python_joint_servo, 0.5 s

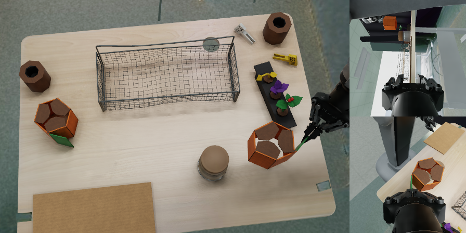R joints 26 28 -92 94 21 24 -68, 323 -266 186, -34 37 -86, 74 68 0, 2. L joints 103 -59 8 -48 69 1 -87, 109 248 3, 87 -49 1, 0 -1 -100, 39. Camera 100 46 1077, 33 -4 -94, -11 -99 0
right.servo_j([0.453, 0.493, -1.599, 1.644, 0.361, 0.415, -1.194])
right.gripper.move(0.002)
left.servo_j([1.798, -1.028, 0.131, -0.839, 1.196, 0.022, -1.526])
left.gripper.move(0.039)

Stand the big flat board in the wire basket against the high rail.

right.servo_j([0.479, 0.502, -1.634, 1.644, 0.370, 0.420, -1.178])
right.gripper.move(0.000)
left.servo_j([1.804, -1.041, 0.089, -0.826, 1.217, 0.010, -1.528])
left.gripper.move(0.038)
